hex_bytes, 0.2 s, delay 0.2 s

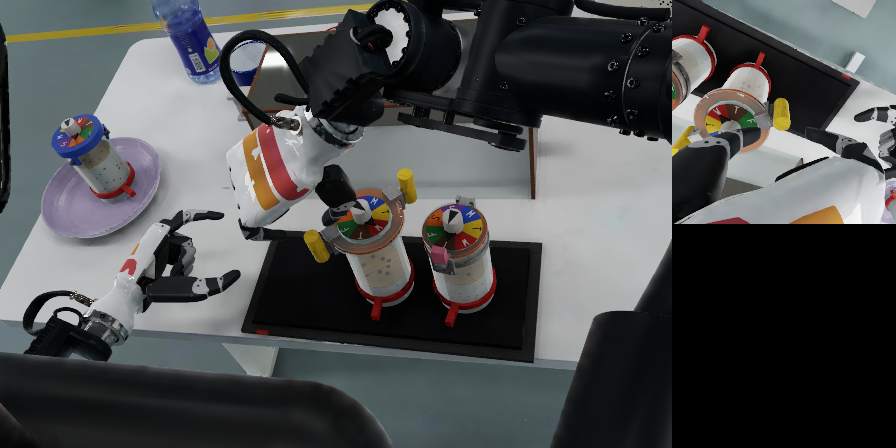R -166 518 402, -3 99 17, -98 0 -21, 38, tips -8 102 205, -9 163 210, -16 119 145, -37 124 145, -55 128 144. L -307 621 471, 95 25 21, -22 1 98, 88, tips -16 92 184, -16 204 187, 1 134 131, 21 141 129, 39 150 128. Camera 715, -20 77 60, 97 25 0

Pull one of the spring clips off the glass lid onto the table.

7FC7F87FF80D7FA7FBAC780080080080080080080080080080080080080080080077A769A3699780E86500B800800800800800800800800800800800800800800800
